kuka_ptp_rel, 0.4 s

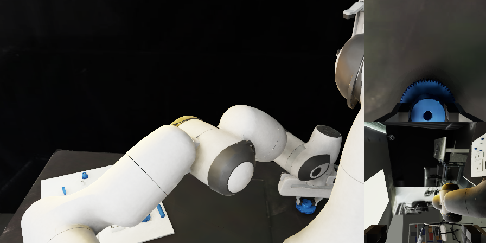R joints 7 6 -44 -95 67 32 17, 401 -310 615, -40 91 -10, 4 -10 -99, 78. L joints -50 61 -3 -68 5 129 -10, 454 -347 34, 1 3 -100, -2 -100 -3, 33. Camera -387 31 880, 84 3 -54, 4 -100 0

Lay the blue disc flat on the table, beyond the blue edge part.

L: PTP_REL {A1 0.11, A2 -0.12, A3 -0.14, A4 -0.51, A5 0.00, A6 0.51, A7 0.10}
L: GRIP(22.2)
